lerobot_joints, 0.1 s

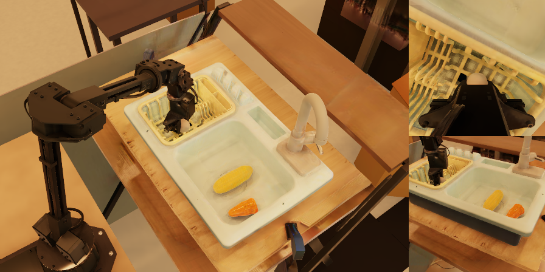R joints 23 14 11 -2 65 85, 310 128 56, 0 -3 -100, -88 -47 1, 22. Camera 51 -384 776, 32 51 -80, 84 -54 0
{"j1.pos": 23.2, "j2.pos": 13.9, "j3.pos": 11.2, "j4.pos": -1.6, "j5.pos": 64.8, "j6.pos": 85.1, "grip.pos": 40}

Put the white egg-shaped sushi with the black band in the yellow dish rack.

{"j1.pos": 23.7, "j2.pos": 13.9, "j3.pos": 11.2, "j4.pos": -1.3, "j5.pos": 64.5, "j6.pos": 86.0, "grip.pos": 0}
